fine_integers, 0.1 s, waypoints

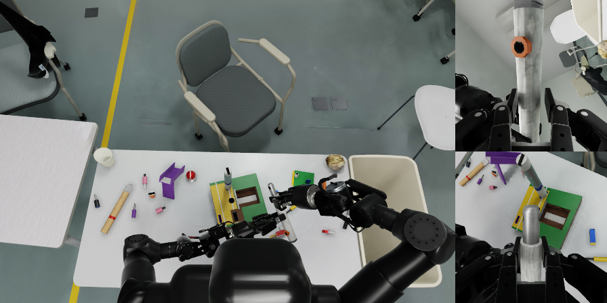R 332 -115 321, 18 57 -80, 62 -70 -36, 29. L 279 -136 286, 44 -89 8, 46 15 -87, 38. Camera 28 29 1372, 41 3 -91, 6 -100 0
33236,-11475,32099,-24467,-7859,-4986,2889,27865,-13554,28552,401,17637,-16955,3775

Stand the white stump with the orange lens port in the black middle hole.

33276,-11454,32086,-24480,-8031,-4921,0,28343,-14443,28726,358,17657,-16934,0
